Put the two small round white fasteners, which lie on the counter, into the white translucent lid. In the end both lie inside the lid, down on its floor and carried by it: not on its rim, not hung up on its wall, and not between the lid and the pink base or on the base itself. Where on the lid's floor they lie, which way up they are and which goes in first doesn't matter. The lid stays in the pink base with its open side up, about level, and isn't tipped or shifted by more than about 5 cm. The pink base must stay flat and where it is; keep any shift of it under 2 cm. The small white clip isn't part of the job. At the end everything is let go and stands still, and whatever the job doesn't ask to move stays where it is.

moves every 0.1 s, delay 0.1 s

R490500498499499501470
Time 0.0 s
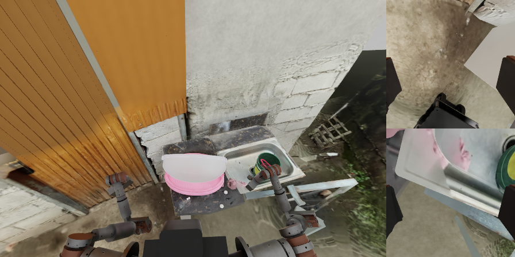C546 R600791389501597526576483563072e637766321 L372790383497596527575484564072e405772316

R483499498499498501470
R465500497499497502490
R449501494498496503500
R444504494497496504500
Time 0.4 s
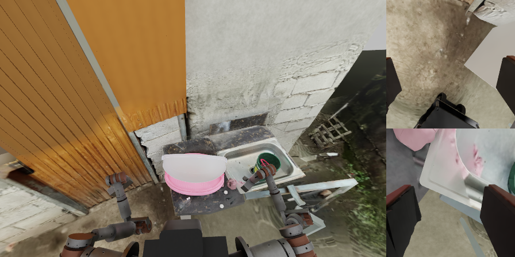C546 R585793386496598522574489566044e629768323 L372790383497596527575484564072e405772315

R444507495497496505500e472503511
R448517496497495505500e476504505
R453525498497495504500
R466531500498496503500
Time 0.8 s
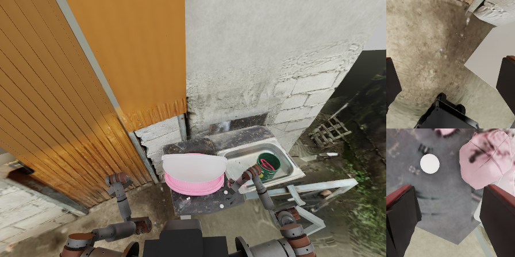C546 R564798384488598516572497570044e618770325 L372790383497596527575484564072e405772316

R479534503499497502500
R491526502
R498515502
R501506503
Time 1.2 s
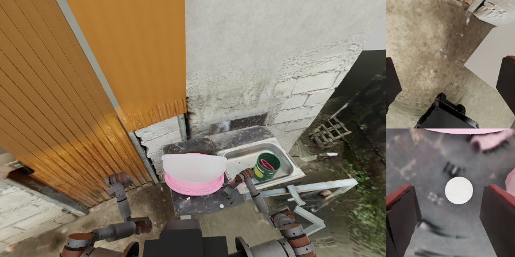C546 R555811384484598513570502572044e612774321 L372790383497596527575484564072e405772316

R502500502
R502499502
R502499502
R503499502
R502500501
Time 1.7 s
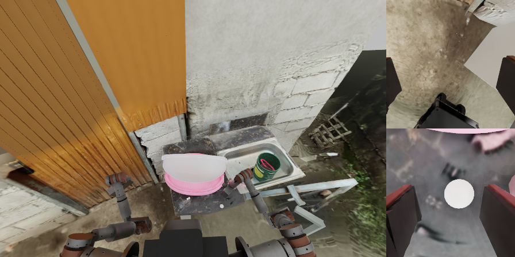C546 R555812384484598513569501572044e612774321 L372790383497596527575484564072e405772316

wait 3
R503506503
R505513507
R503511504
R501507500
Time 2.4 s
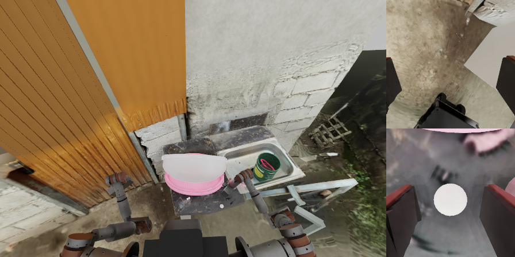C546 R556815386484598514569501572044e612774321 L372790383497596527575484564072e405772316

R500505499
R500503500
hold
hold
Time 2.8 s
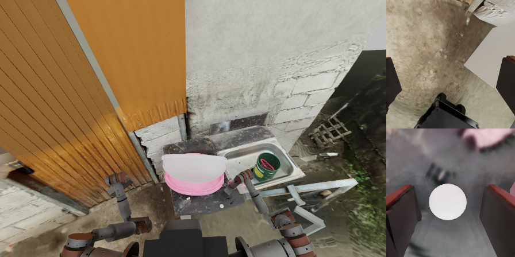C546 R556816386484598514569501572044e613774320 L372790383497596527575484564072e405772316

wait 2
R500501500
R500503500
R500503500
R500503499
R500502499500499500472
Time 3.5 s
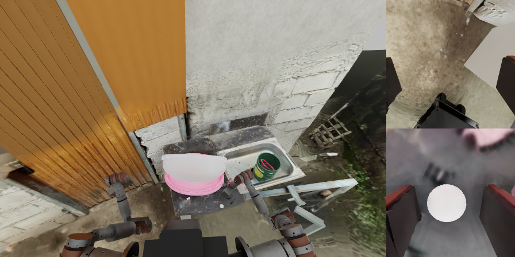C546 R556817386484598514569501572044e613775320 L372790383497596527575484564072e405772316

R500501500500499500472
R500501499499500500489
R500501500499500500489
R500500500500500500489
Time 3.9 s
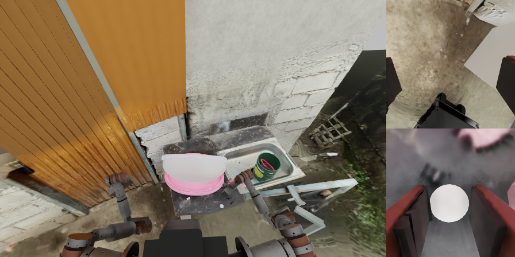C546 R556817387485598514569500573027e613774320 L372790383497596527575484564072e405772316

hold
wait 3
R499490499
R498479498
R492460499501500501490
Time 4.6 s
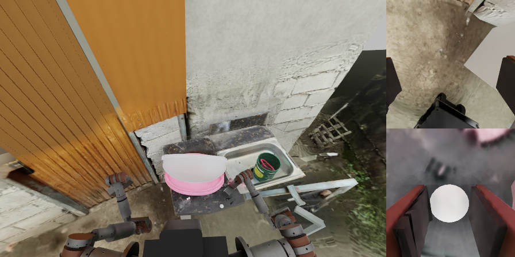C546 R556815385485598513569501573027e612774321 L372790383497596527575484564072e405772316

R485444499502499502490
R475442504503498503490
R468446508503498503490
R459456517503498503490
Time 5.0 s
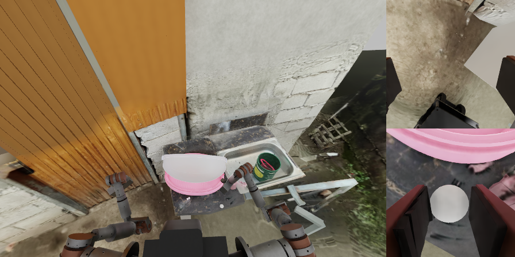C546 R547790385481597515567501574027e603768332 L372790383497596527575484564072e405772316

R452465524503497503490
R450481532503497503490
R450494539503498503490
R455507540502498503490
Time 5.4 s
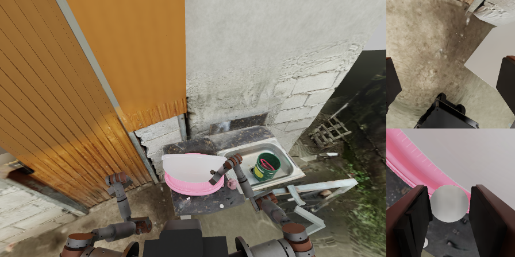C546 R528781396477596518564501576027e589760342 L372790383497596527575484564072e405772316

R458515542502497503490
R462523541502498502490
R465528541502498502490
R470533537502498502490
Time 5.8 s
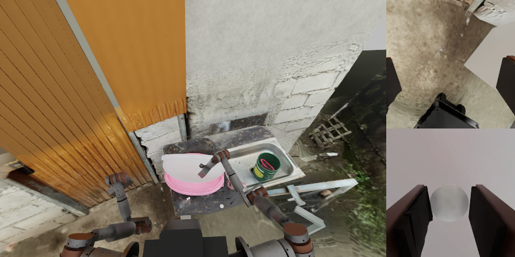C546 R508792417472594521561501579027e575752346 L372790383497596527575484564072e405772316

R474535532501498502490
R481531523
R486526516
R491519509
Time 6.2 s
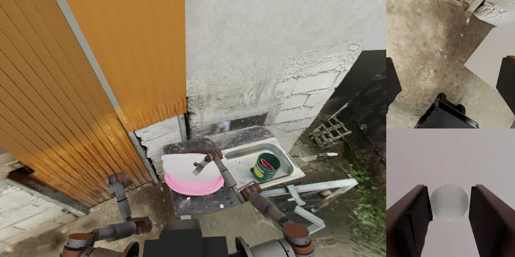C546 R498806428470593521560501580027e567746349 L372790383497596527575484564072e405772316

R495510503
R498505501
hold
hold
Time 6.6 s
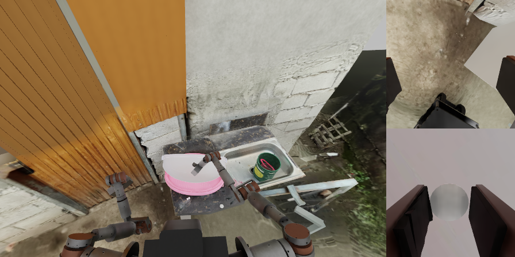C546 R497809428470593521560502580027e564744349 L372790383497596527575484564072e405772316

hold
R499500500501500500515
R500499500500500500515
R504490497500500500505
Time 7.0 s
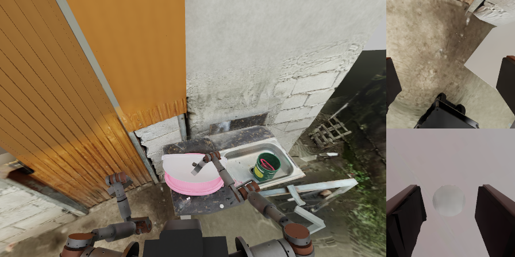C546 R497808429470593522560501580039e565744349 L372790383497596527575484564072e405772316

R506481495
R515467485500500499500
R523453476499501499500
R529458469499501498500
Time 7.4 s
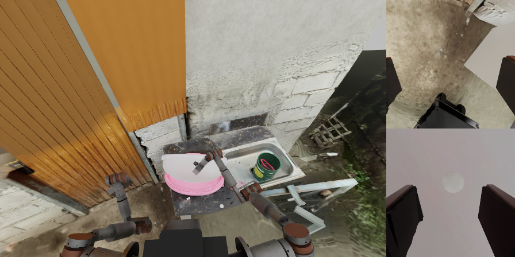C546 R501796424470593521560501580042e569747349 L372790383497596527575484564072e405772316

R532464463499500497500
R533475456498500498500
R534483452498501498500
R535493450499501497500
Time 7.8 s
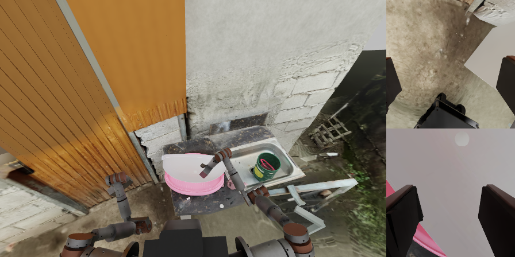C546 R516782406474595518560501580042e581754346 L372790383497596527575484564072e405772316

R534500449499501497500
R534509447498501497500
R532514447498500498500
R531522448498500498500
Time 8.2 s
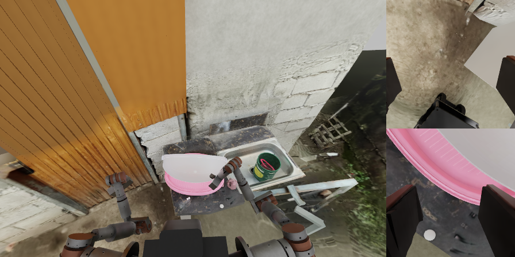C546 R531782384478596516561501579042e593764337 L372790383497596527575484564072e405772316

R529528450498501497500
R525539455497501497500e539517465
R520547461497500497500e541514463
R514545475498500497500
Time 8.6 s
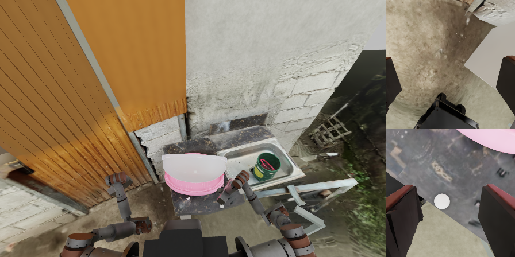C546 R545798363483598513562501579042e608774322 L372790383497596527575484564072e405772316

R505542487
R501529493
R500517496
R499507499e505498501
